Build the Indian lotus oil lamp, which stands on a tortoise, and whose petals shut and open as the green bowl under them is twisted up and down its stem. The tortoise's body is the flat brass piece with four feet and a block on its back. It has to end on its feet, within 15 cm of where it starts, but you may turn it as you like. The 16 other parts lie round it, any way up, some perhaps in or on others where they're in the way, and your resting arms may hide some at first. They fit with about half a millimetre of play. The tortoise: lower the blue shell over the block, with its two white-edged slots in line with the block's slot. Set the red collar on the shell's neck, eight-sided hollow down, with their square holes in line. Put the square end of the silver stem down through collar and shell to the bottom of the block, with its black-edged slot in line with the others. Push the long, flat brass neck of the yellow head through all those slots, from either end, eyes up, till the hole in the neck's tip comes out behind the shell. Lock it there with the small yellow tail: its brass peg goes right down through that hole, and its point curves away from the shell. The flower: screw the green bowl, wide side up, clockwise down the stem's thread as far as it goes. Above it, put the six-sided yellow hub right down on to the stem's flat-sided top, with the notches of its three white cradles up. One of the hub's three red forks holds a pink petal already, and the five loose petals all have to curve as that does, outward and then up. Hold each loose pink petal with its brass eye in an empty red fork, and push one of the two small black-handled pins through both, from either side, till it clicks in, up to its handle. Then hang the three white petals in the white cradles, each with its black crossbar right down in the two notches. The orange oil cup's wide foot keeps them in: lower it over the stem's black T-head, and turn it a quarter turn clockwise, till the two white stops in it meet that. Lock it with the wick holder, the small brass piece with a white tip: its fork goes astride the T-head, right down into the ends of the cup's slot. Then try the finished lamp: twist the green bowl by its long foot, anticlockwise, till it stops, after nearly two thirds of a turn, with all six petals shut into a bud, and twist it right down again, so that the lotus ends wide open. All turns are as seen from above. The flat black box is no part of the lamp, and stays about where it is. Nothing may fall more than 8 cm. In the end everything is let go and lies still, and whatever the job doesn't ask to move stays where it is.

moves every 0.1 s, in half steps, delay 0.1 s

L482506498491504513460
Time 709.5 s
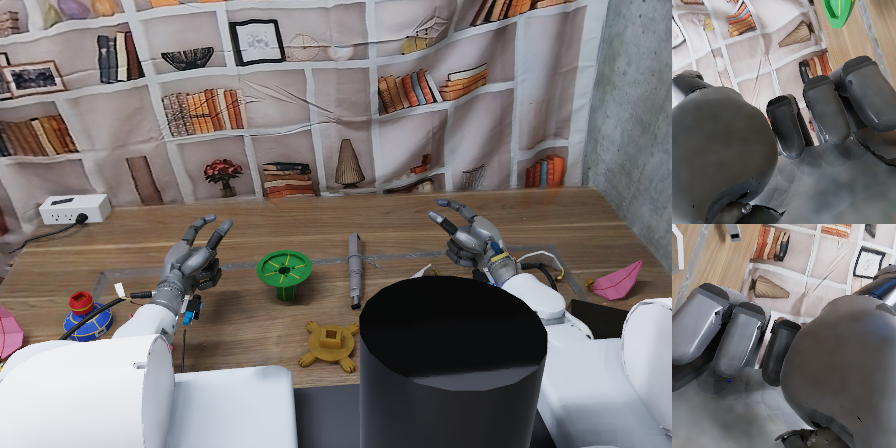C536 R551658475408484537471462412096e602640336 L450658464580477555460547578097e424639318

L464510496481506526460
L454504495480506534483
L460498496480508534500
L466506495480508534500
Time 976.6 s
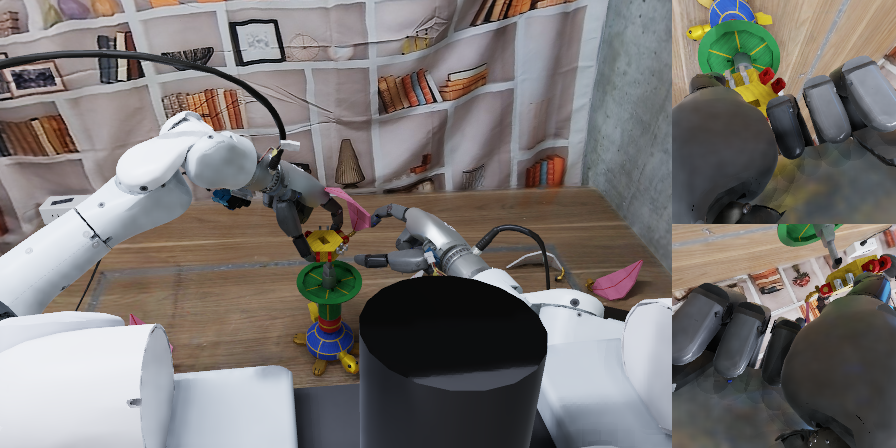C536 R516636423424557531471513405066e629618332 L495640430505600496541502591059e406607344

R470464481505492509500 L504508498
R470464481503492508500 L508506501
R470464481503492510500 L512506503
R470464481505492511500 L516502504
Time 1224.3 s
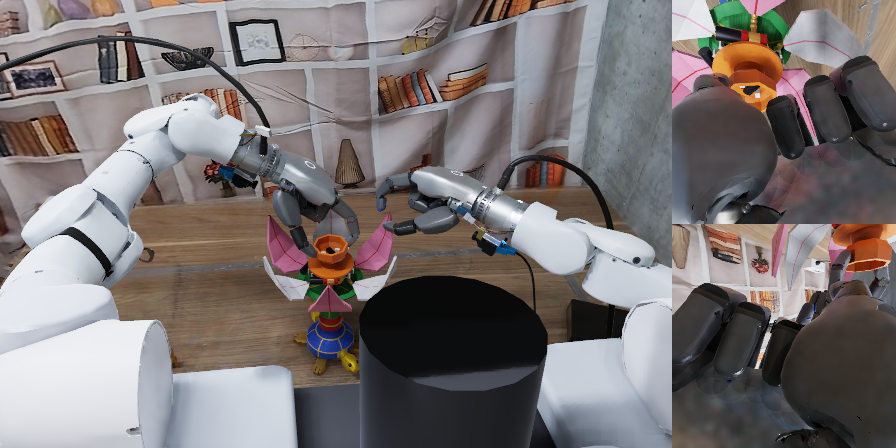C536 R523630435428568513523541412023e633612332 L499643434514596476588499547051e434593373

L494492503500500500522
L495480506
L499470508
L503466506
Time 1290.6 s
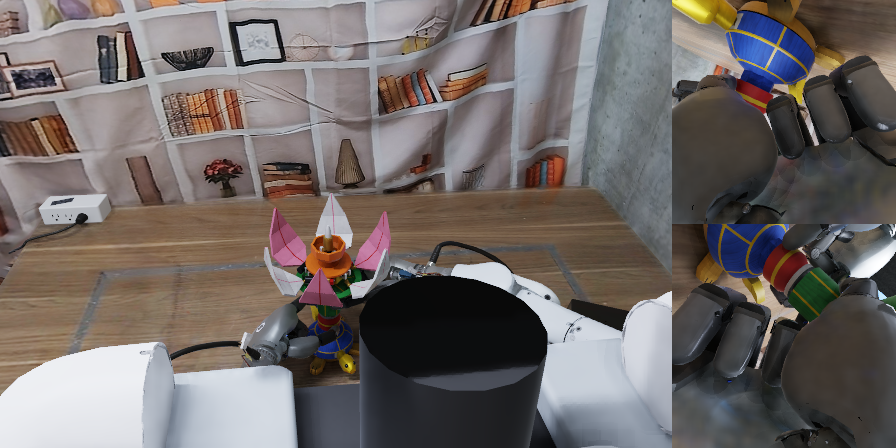C536 R501673431416536459533473409042e607632346 L500687431577550541453499588039e452649290

R506504497500538500490
R504502496498538498490
R502500496498538498490
R502500498500538500490
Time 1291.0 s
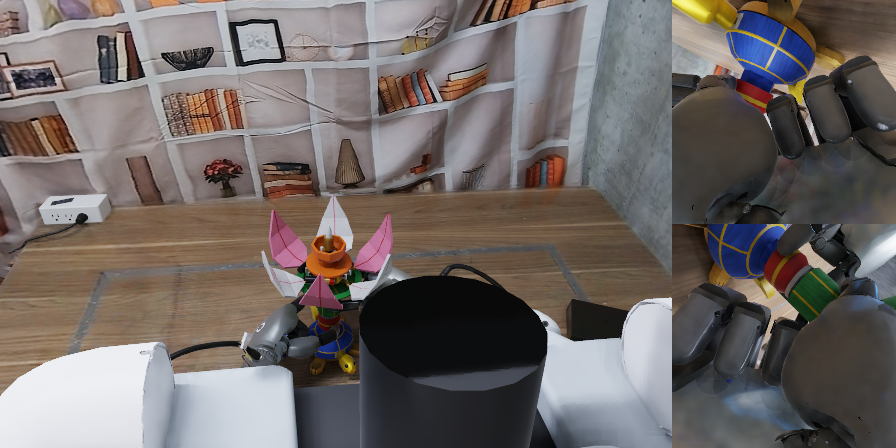C536 R501673431408536484506473404042e611635334 L500686431577550541453499588039e452649290

R502502498500538500490
R501504494498534500490
R499506492498530500490
R499504494500524500490
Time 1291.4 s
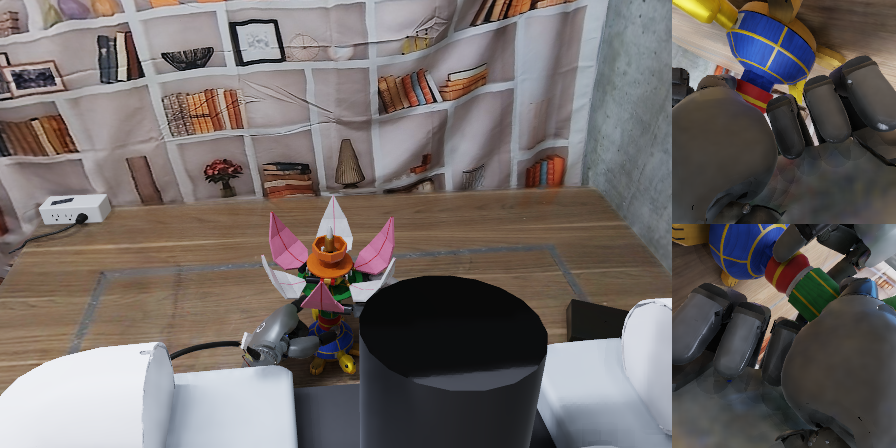C536 R501674430407536508481473405042e608640324 L500686431577550541453499588039e452649290

R499504494500518500490
R499504494498518502490
R500504496498518502490
R500504496498518500490
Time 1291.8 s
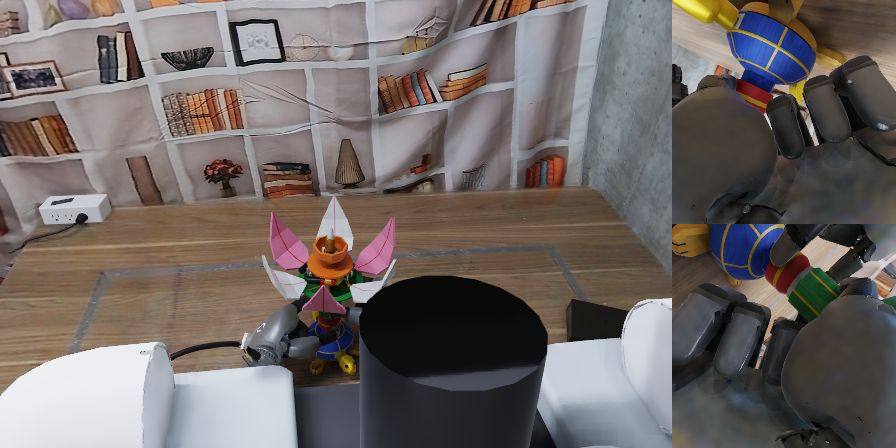C536 R501674430409536522468473409042e603643319 L500686431577549541453499589039e452649289

R498504496498518500490
R500504496500518500490
R500506498500518500490
R500506498498510500490
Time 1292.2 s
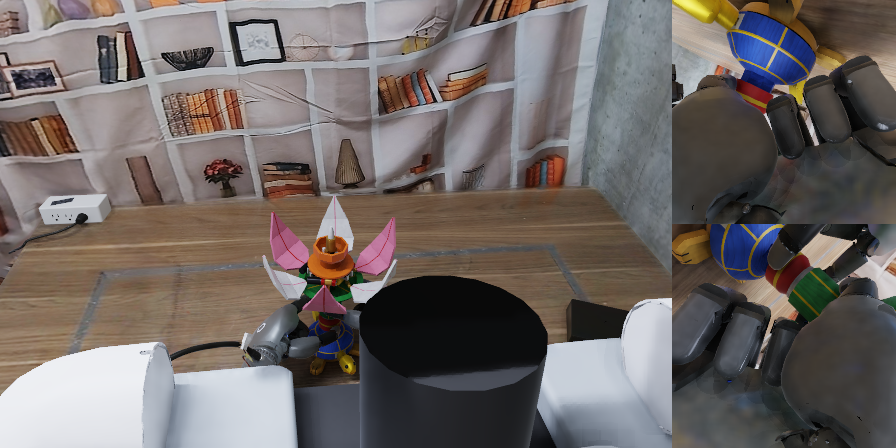C536 R501674430413536534456473414042e598646316 L500686431577549541454499589039e452649289

R500504498
R502504498
R502504498
R502504498
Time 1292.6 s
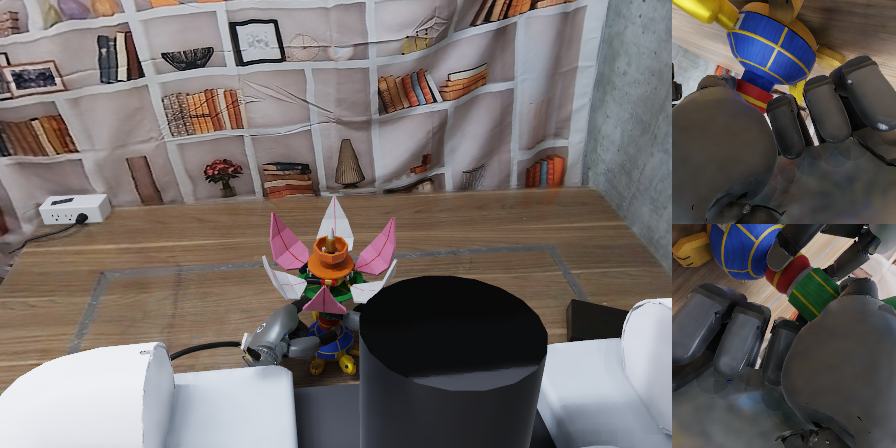C536 R501674430414536536454473416042e596647315 L500687431577549541454499589039e452649289

R500504498
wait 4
R502502500500500500528
R504502500500500500528
R506500505500486500515
R507494509500470500500
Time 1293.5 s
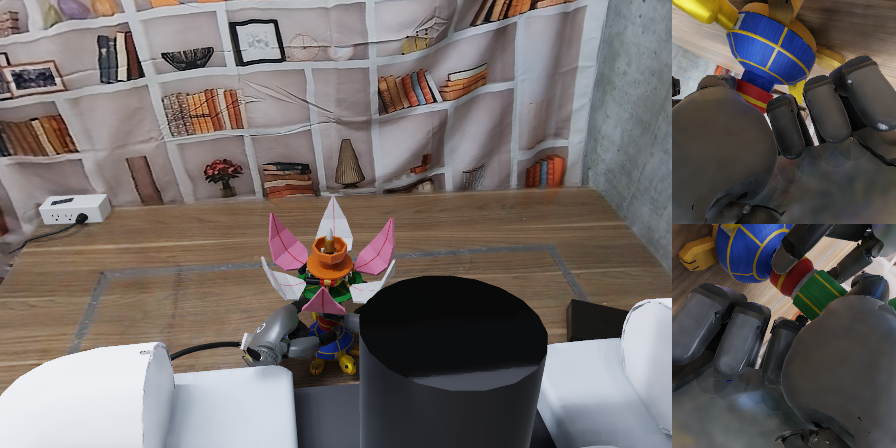C536 R501675429413536533456472415063e597646315 L500687431577550541453499588039e452649289

R512488517504466500500
R508484517506466501500
R505488513504466500500
R507490515504466498500
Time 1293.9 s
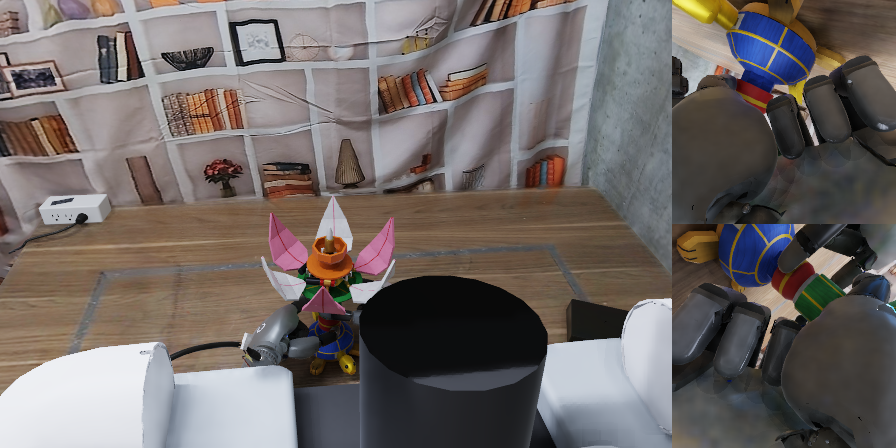C536 R501675429407536510478471407063e607641322 L500687431577550541453499588039e452649289

R505492513504466498500
R501494508504466500500
R501494508502464500500
R503496510502464500500
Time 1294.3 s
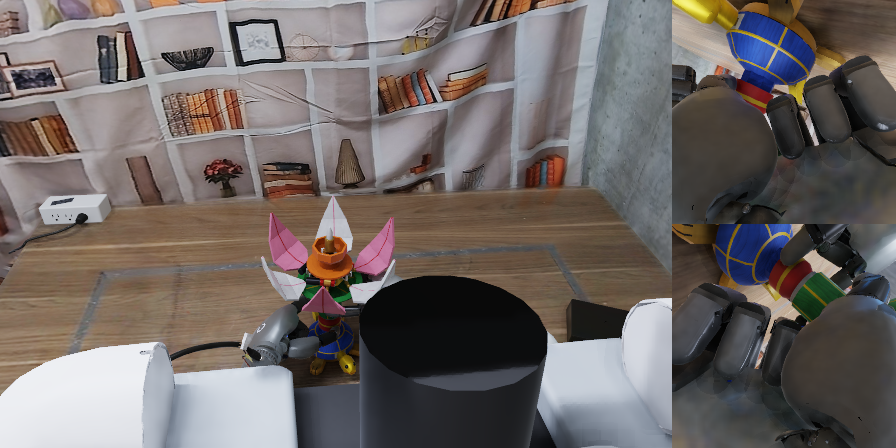C536 R501675429408535486503472404063e611636331 L500687431577550541453499588039e452649289

R503494514504466498500
R501496512502466498500
R497494512502464500500
R501494514504466500500
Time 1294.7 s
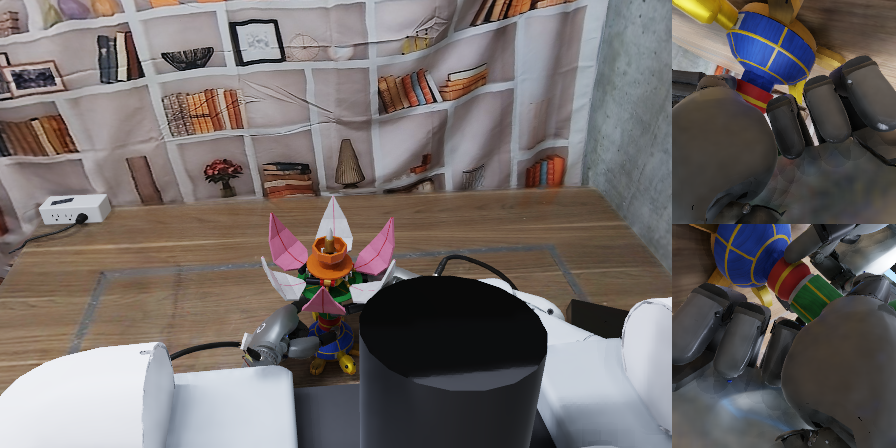C536 R501675429414536462528472408063e609633343 L500687431577550541453499588039e452649289

R503496514502466500500
R503498512502466500500
R503500512502466498500
R503504512502466498500
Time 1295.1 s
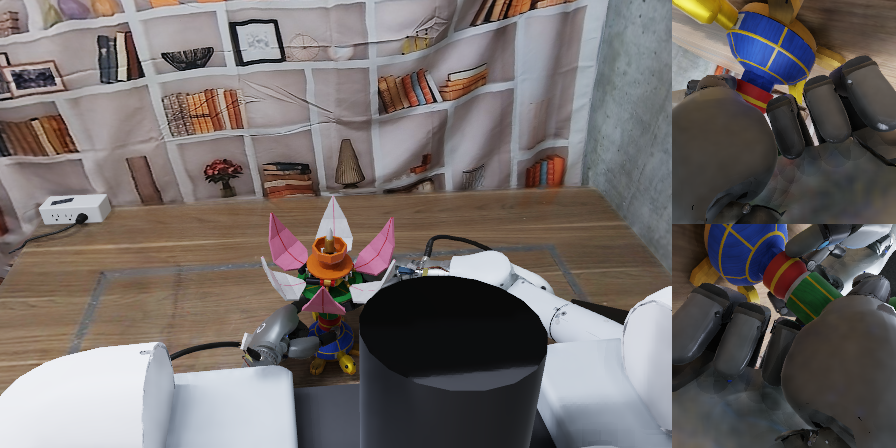C536 R501674429427535441552472419063e599630357 L500687431577550541453499588039e452649289

R503504514502482498500
R505504515
R506502505502500498463
R500498500502498500463
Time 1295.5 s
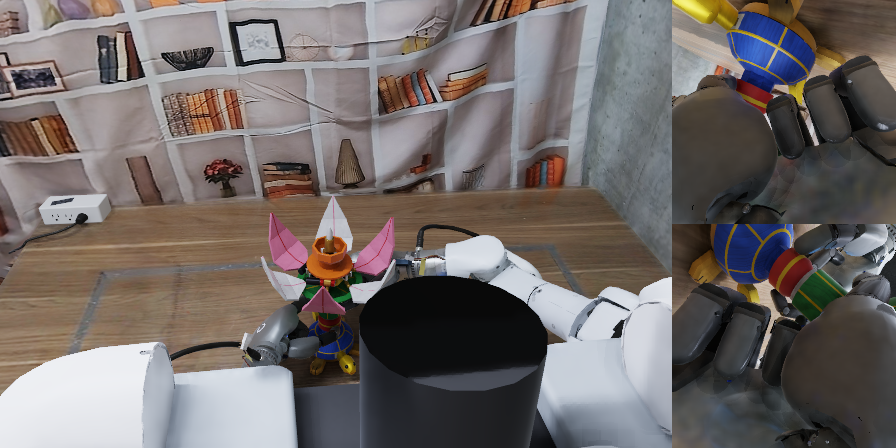C536 R501675431434536434560472425053e588626367 L500687431577550541453499588039e452649289

R498498500502498500488
R498498500502498500488
R498498500500498500488
hold
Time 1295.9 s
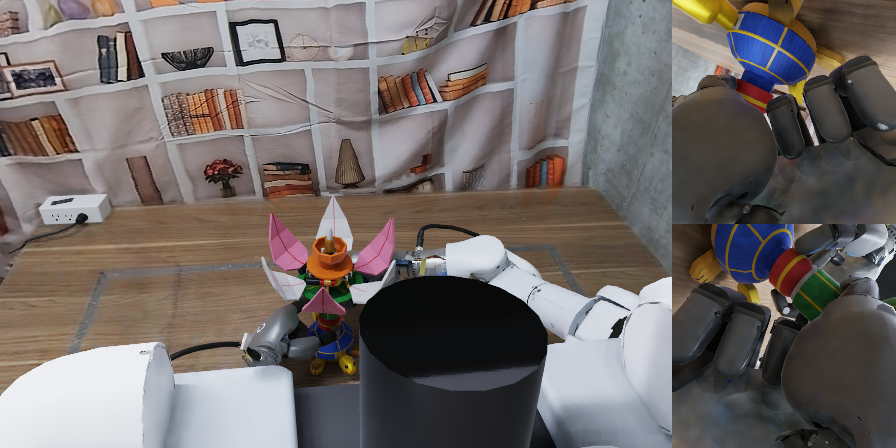C536 R502675431434536434561473425043e588626367 L500687431577550541453499588039e452649289

hold
hold
hold
R500500500500508500490
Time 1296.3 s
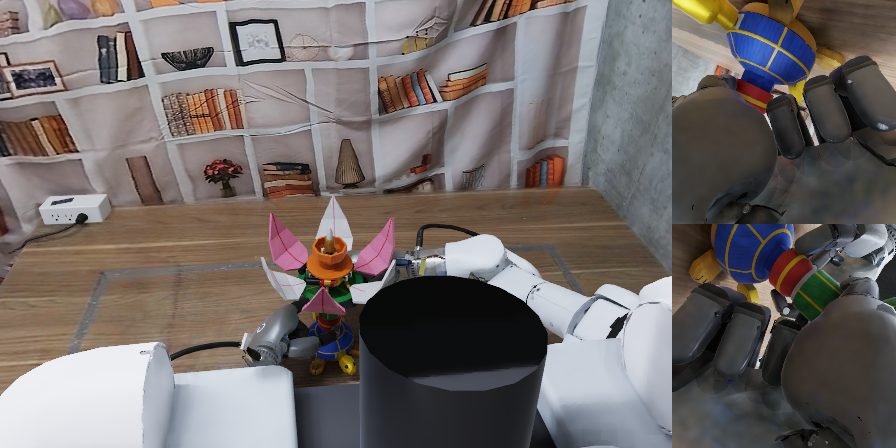C536 R502675431435536433561473425043e588626367 L500687431577550541453499588039e452649289

R502500502500516500490
R502498498500518500490
R500498498500520500490
R500498498502520500490
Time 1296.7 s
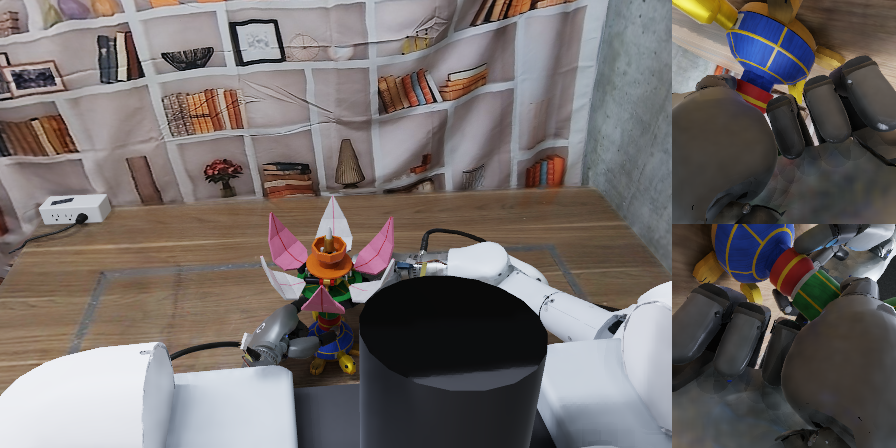C536 R501675431428536440553472420043e596629361 L500687431577550541453499588039e452649289

R502498498500520500490
R500500500500500500490
R500500500500500500490
R502502504
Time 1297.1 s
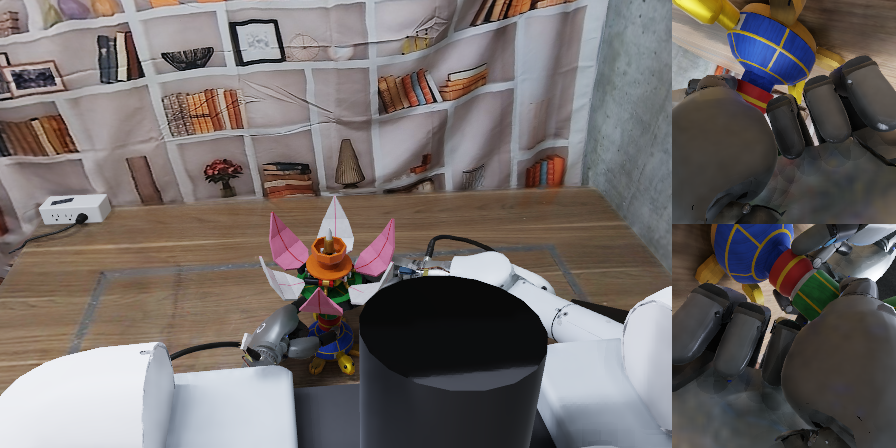C536 R501675431424536446547473416042e601631355 L500687431577550541453499588039e452649289

R502500498
hold
hold
hold
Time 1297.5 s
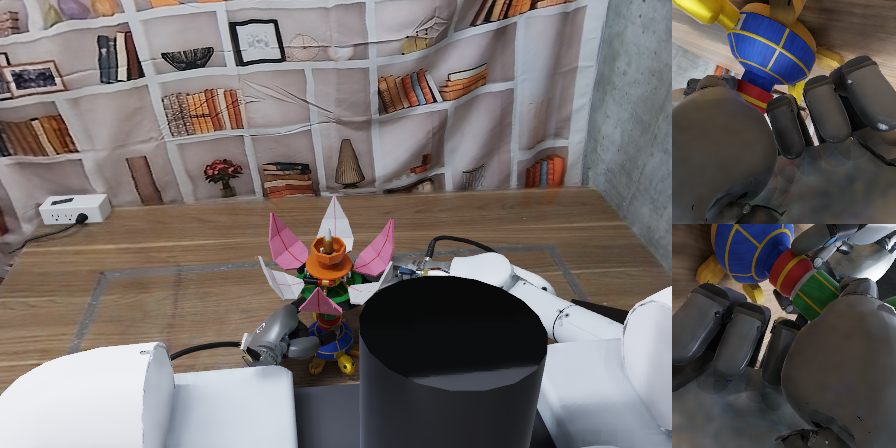C536 R501675431423536447546473415042e602631354 L500687431577550541453499588039e452649289

hold
R502500500500500500527 L500500500500500500527
R502500500500500500527 L500500500500500500527
R502500502500500500514 L500500500500500500523
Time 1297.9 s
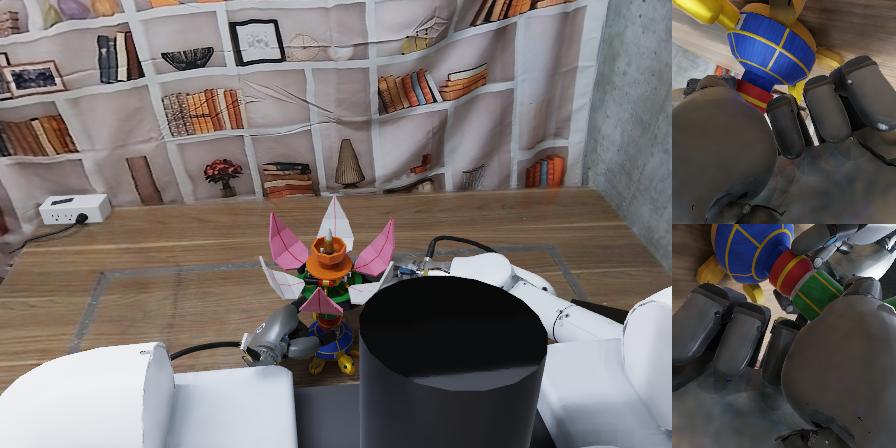C536 R502675431423536447545473415055e602631354 L500687431577550541453499588047e452649289

L500500500500500500505
hold
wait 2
R514494505500504500500 L485494492
R525488511500508500500 L469488487
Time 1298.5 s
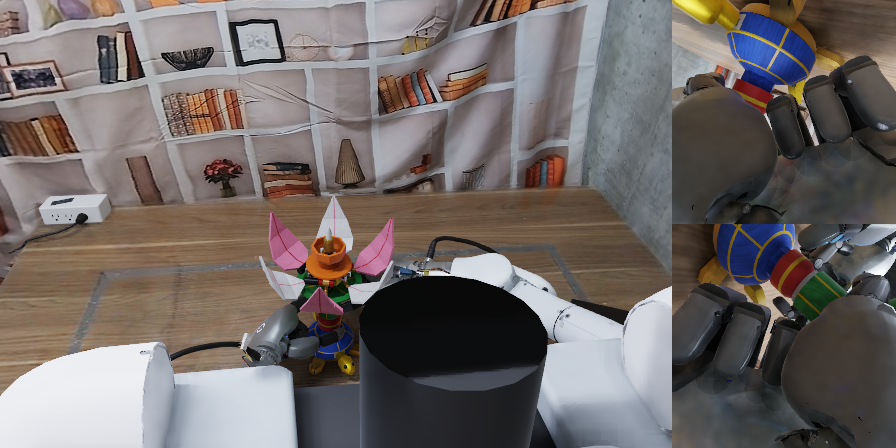C536 R502675431423536447545472415063e603630354 L500686430577549541454499589059e451649289

R539484516500514500500 L448478479
R543480516500516500500 L439470472
R527486507500510500500 L458478480
R529484509500510502500 L456490477
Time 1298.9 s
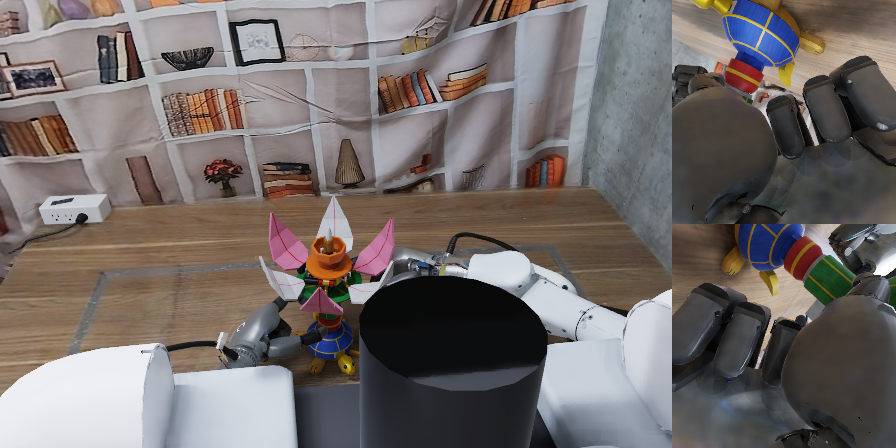C536 R510672435419537455537472411063e609629350 L491682426577549541454499589059e447648284

R543482516500514502500 L445492470
R550484519500514500500 L439494472
R550486519500508500500 L441498470
R548490519500504500500 L445500468
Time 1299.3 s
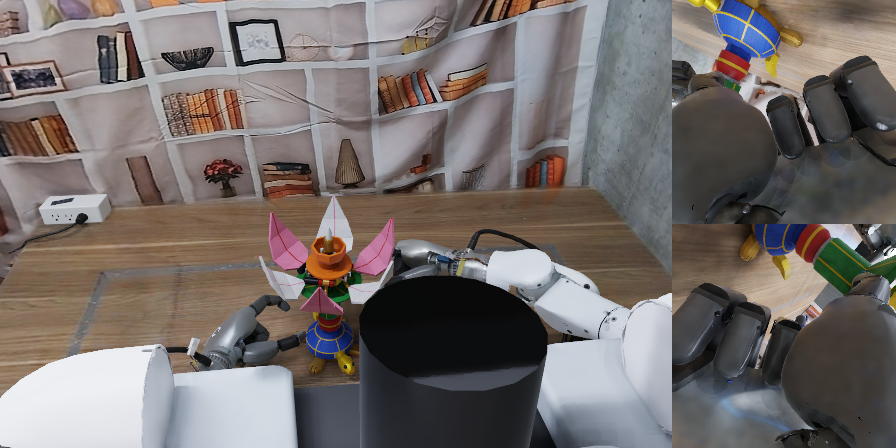C536 R518668438415536462530472409063e614627347 L482679421577549541454499589059e443646279

R548496523500506500500 L449504471
R533498515 L466504482
R527500511 L485502492
R525502509 L494500497
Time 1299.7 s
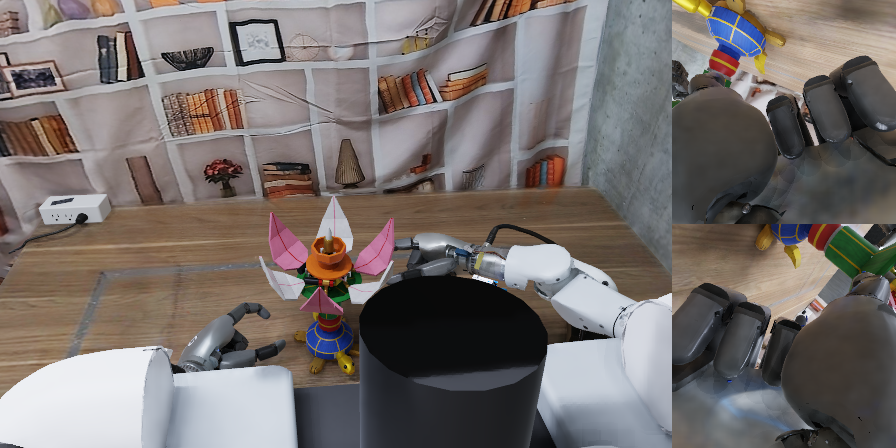C536 R526667441414536464527473408063e616626346 L475680417577549541453499589059e440643275

R525502513
R521500512
R517500510
R515500508
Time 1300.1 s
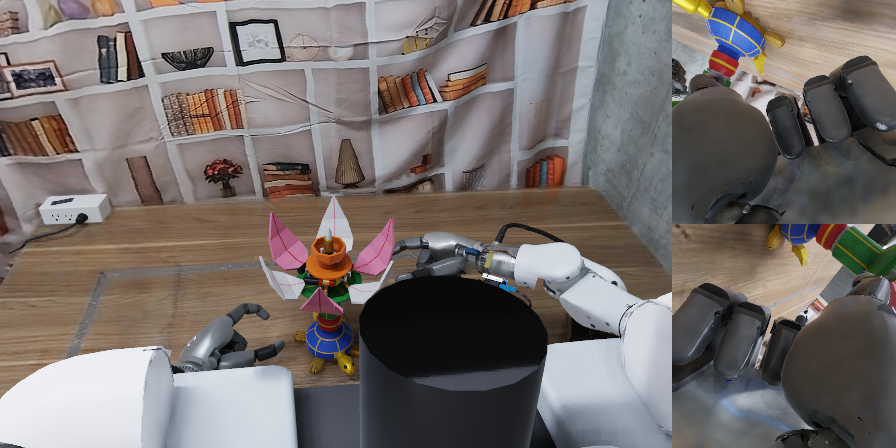C536 R531668443414536464527472408063e616625347 L474680417577549541453499589059e440643274

R513500507
R513500507
R512498505
R506498505
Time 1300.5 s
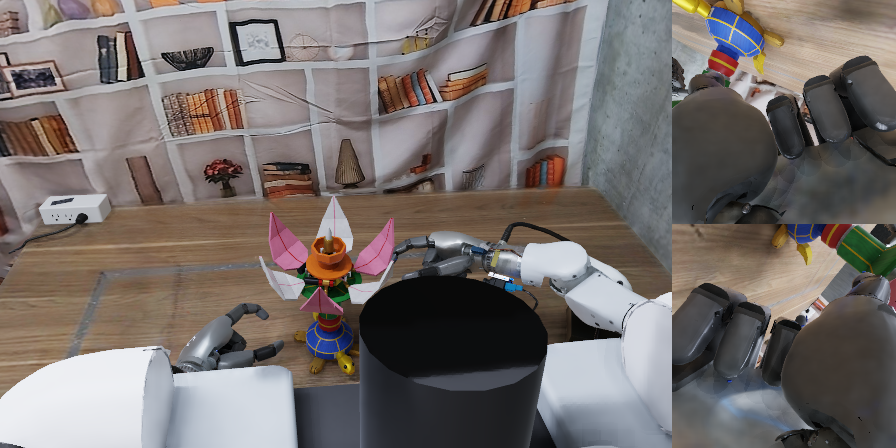C536 R534668444414536464527472408063e615625348 L474680417577549541453499588059e439643274

hold
hold
hold
hold
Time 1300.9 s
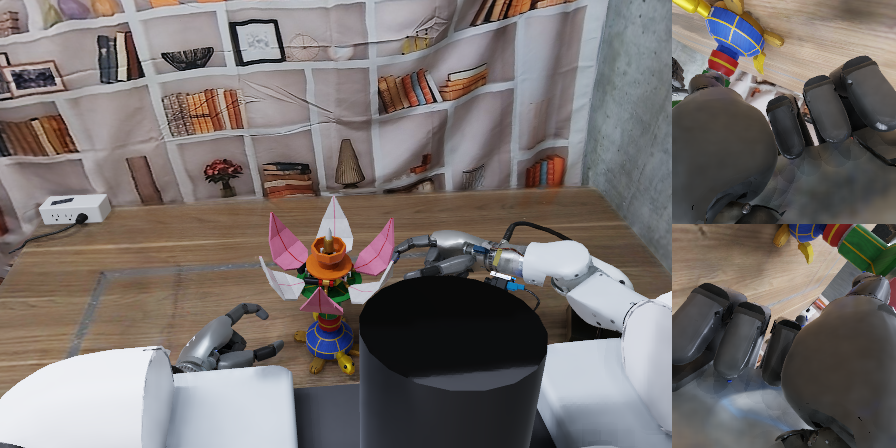C536 R534668444414536464527472408063e615625348 L474680417577549541453499588059e439643274

hold
hold
hold
hold
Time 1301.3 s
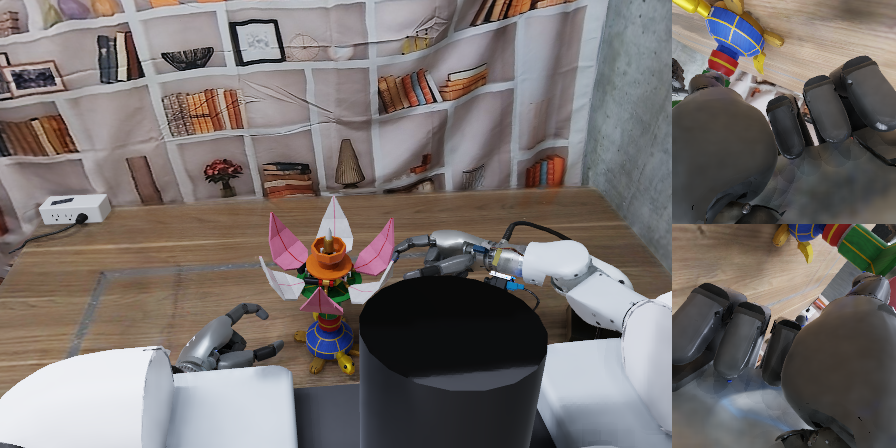C536 R534668444414536464527472408063e615625348 L474680417577549541453499588059e439643274

hold
hold
hold
hold
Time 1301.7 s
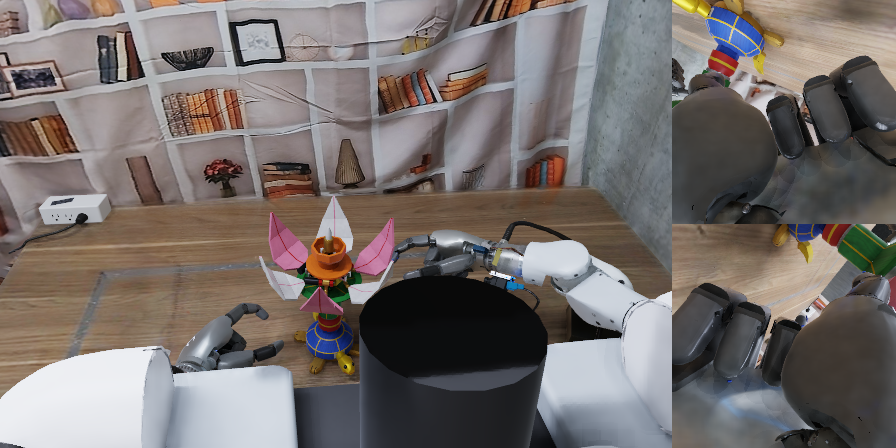C536 R534668444414536464527472408063e615625348 L474680417577549541453499588059e439643274

hold
hold
hold
hold
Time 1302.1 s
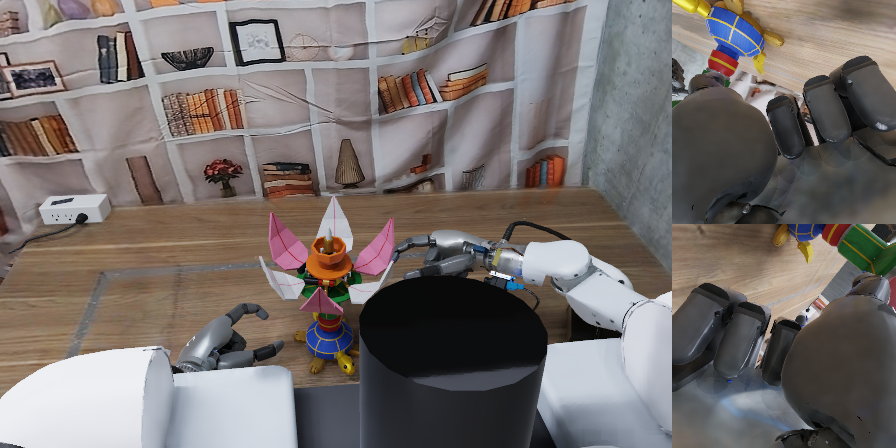C536 R534668444414536464527472408063e615625348 L474680417577549541453499588059e439643274

done
